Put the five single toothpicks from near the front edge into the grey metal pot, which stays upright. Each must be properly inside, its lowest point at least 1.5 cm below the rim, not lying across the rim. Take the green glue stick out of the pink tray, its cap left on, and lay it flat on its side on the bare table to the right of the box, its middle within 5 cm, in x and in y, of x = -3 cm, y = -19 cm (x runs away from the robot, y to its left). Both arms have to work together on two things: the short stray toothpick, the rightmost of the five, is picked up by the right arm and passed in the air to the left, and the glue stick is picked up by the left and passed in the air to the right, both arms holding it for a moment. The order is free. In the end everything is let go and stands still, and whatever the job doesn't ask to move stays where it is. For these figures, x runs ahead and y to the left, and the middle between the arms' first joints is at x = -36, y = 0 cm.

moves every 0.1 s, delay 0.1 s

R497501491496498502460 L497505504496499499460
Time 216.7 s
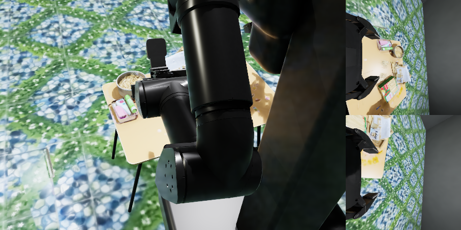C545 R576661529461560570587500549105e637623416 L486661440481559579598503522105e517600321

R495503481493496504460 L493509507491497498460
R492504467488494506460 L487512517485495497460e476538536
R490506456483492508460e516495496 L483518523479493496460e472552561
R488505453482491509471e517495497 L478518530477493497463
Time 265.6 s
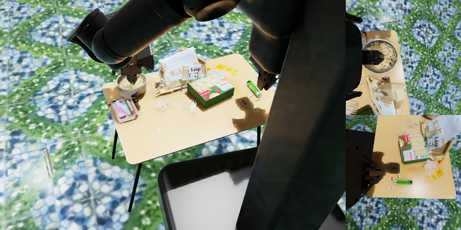C545 R579688471481598502591517537014e653616429 L462698492494595530598500519000e465602408

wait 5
R497500497500496499500 L500500500500500500514
R495501494501491499500 L500499500500500500513
R490503490502483498500 L500491500500500500510
R487504488502477497500 L500482499
R483503485502472497500 L507474491502501494505
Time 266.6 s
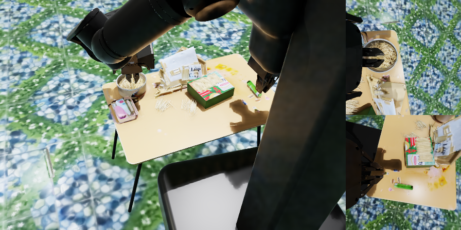C545 R576690466483599499581514556014e651616434 L462695492494595530598500519012e463601405

R483504485503470496500 L515471482504502489505
R481504484503470496500e484495538 L524475468505503482500
R479503484503470497500e482492540 L534479459507504476500
R483504486504469496500 L535482452507504474500
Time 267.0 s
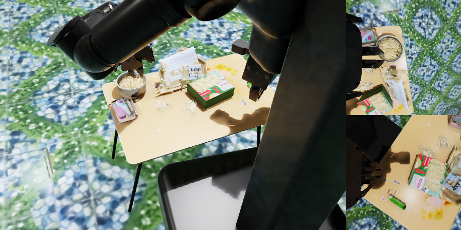C545 R570692459489599497551509585014e643616445 L472684481520590538595473514017e456598390

R483504486504469496500 L537482451507504474500
R480504484503470497500 L536482452507504474500e493489449
R481504484503470497500e467488535 L537482452507504474500e496489454
R483505486503472497500e466485535 L530485458506503479500
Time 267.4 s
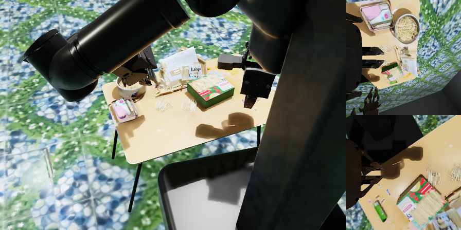C545 R563694451496600496512504599014e632613456 L488675462556570545577437503017e451594370

R486507491504475497500 L525487464504503482500
R487516491504482497500 L518491475503502487500
R488524490503488498500 L511495483502501492500
R493523492501493499500e478492511 L506498491501501496500
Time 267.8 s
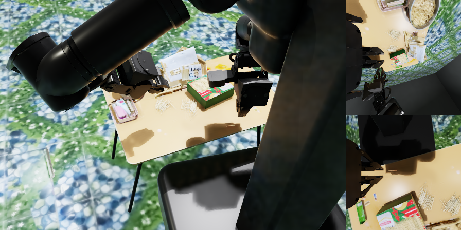C545 R558700446500600500485500599014e621610465 L496671452570555546563422497017e450590361

R496519496e484492510 L501500496
R499510503
R499503502
hold
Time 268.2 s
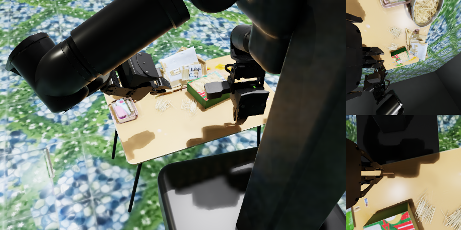C545 R557705445500600500483500598014e616608466 L496671451570554546562422496017e450590361

R498499501
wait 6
R499503499
R497505499
R497506500
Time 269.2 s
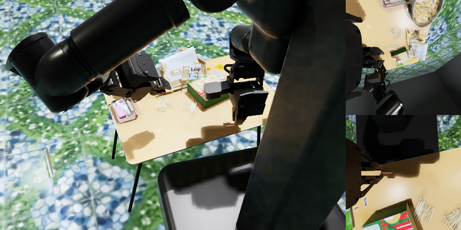C545 R556706445500600500482500598014e615608467 L496671451570554546562422497017e450590360

R499506500
R500506501e495496505
R501505501e495495506
R501503503
